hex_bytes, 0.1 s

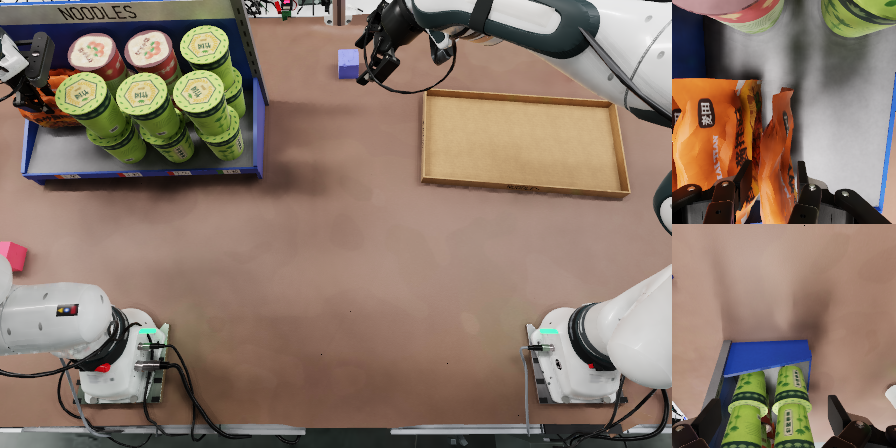R 37 690 602, -57 82 -1, 1 -1 -100, 90. L -723 862 642, -1 100 1, 3 1 -100, 42. Camera 1034, -1 94 35, 100 1 0

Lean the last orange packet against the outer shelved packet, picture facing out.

8008008008008008000007FD80477E842802800894
